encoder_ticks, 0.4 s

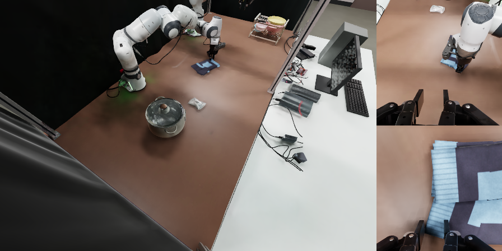R joints 50 61 18 -64 -20 123 91, 371 147 17, 1 0 -100, -39 -92 0, 32. L joints -10 -14 11 -126 -39 107 103, 481 388 382, 1 -64 -77, -100 -2 1, 34. Camera 872 -1143 881, -28 47 -83, 86 52 0
2613,2748,2250,1317,1822,3446,3086,32,1931,1888,2174,616,1601,3268,3222,34

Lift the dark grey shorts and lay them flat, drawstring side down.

2611,2739,2252,1303,1824,3450,3087,0,1931,1888,2174,616,1601,3268,3222,34
